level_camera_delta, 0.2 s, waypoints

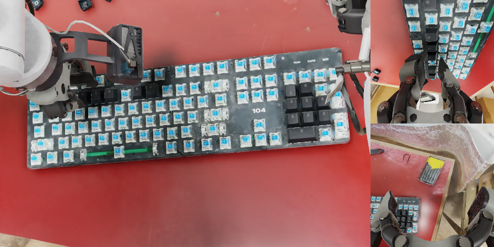R 71 654 345, -4 57 82, 100 -2 6, 121. L -329 796 291, -1 100 6, 3 6 -100, 16. Camera 848, -21 94 28, 98 22 0

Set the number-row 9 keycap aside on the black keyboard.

L501505502500500500499
